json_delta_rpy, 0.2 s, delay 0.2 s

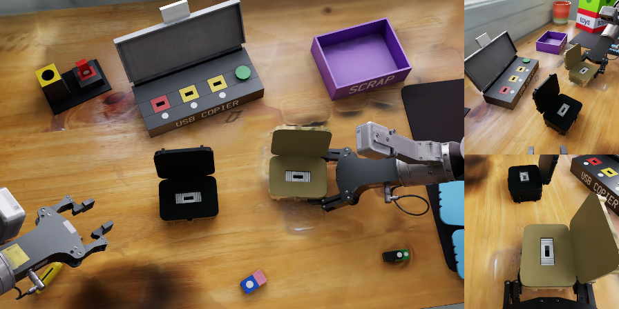R 376 -140 16, 9 84 -54, 99 -10 0, 62. L 308 201 110, 55 -65 -52, -77 -64 -1, 37. Camera 125 14 812, 36 -2 -93, -5 -100 0

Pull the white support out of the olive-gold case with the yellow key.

{"right": {"grip": 0.66}, "left": {"position": {"x": -8.2, "y": 11.9, "z": -6.1}, "rotation": {"roll": -0.5, "pitch": -0.1, "yaw": 0.7}, "grip": 0.51}}
